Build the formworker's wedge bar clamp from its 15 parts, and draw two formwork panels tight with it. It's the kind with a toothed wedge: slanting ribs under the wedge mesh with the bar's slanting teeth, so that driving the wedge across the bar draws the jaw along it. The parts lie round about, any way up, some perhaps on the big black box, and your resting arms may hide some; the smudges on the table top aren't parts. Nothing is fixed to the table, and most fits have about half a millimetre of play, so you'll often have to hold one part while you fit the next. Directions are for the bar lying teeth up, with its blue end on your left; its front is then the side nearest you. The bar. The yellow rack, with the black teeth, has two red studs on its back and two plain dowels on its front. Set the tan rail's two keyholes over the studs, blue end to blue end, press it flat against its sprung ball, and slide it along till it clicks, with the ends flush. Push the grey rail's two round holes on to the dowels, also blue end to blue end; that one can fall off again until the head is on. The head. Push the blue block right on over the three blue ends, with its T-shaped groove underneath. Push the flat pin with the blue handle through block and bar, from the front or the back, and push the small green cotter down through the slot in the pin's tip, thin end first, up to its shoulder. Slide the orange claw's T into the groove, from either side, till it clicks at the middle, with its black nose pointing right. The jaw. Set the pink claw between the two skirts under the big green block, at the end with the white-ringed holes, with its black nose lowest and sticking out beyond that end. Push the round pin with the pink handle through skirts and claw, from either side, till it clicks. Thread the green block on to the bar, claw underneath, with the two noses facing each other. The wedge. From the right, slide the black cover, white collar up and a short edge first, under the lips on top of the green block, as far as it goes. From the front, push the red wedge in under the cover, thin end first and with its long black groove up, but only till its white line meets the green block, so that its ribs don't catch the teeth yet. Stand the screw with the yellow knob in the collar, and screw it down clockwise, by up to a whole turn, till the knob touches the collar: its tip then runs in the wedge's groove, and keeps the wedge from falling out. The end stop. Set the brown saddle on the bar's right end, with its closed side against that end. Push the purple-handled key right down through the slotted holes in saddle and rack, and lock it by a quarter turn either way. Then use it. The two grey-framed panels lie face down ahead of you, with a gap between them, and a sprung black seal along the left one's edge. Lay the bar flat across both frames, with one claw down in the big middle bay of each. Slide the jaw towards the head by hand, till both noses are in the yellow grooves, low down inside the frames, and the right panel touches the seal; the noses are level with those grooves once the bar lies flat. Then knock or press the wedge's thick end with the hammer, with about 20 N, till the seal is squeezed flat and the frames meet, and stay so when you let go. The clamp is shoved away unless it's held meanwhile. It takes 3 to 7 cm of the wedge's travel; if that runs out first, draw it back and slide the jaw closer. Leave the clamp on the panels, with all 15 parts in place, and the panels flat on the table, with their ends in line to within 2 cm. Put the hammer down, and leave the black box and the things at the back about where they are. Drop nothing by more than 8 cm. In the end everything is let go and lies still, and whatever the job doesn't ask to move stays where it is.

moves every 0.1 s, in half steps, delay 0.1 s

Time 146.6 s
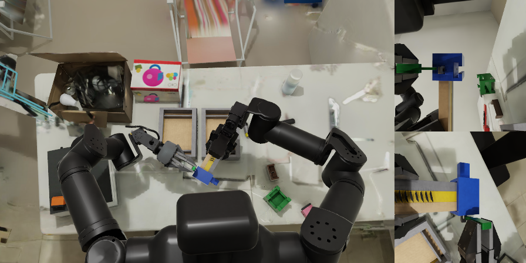C571 R513784326473591469414492551050e599722296 L493773309586508450551488585014e416711301

L501502503
L499504502
L499504502
hold
L502504501
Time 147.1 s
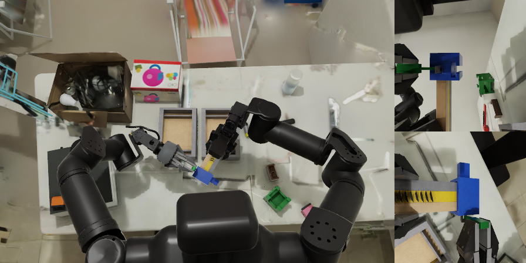C571 R513784326473591469414492551050e599722296 L494774309586508450551488585014e415713300

L502508501
L500510500
L500510500
L500506500
Le495508493
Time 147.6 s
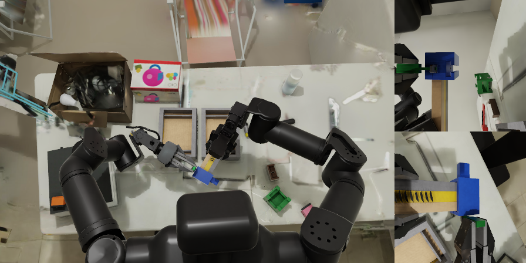C571 R513784326473591469414492551050e599722296 L494776309586508450551488585014e416715299

Le494506494
hold
hold
L500506500501500498506
L499514502
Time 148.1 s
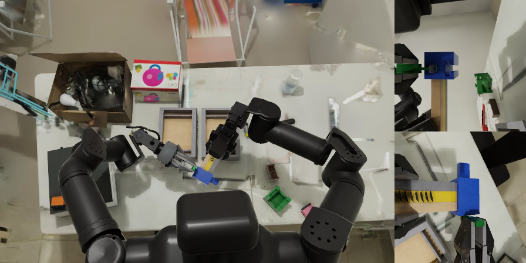C571 R513784326473591469414492551050e599722296 L494777309586508450551488585014e415716299

L501516503
L502510501
L500508500
L499510502
L499508502
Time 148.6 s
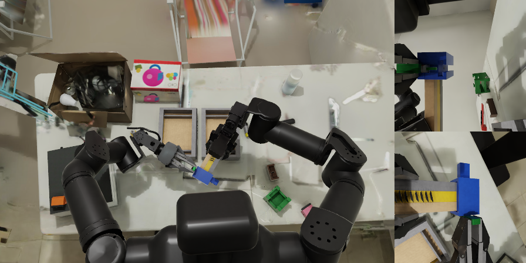C571 R513784326473591469414492551050e599722296 L494780310586508450551487585014e417719298

L499508502
L499510502
L500508500
L500504500
hold
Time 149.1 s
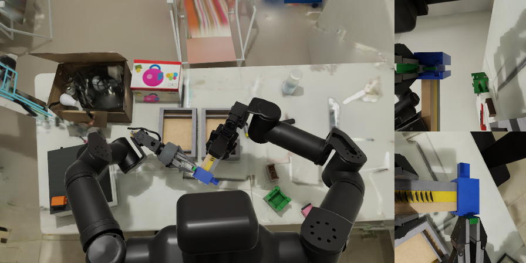C571 R513784326474591469414492551050e599722296 L494781310586507450550487585014e418721297

hold
L500502500499500502515
L500502500499500502515
L500502500500500500511
hold
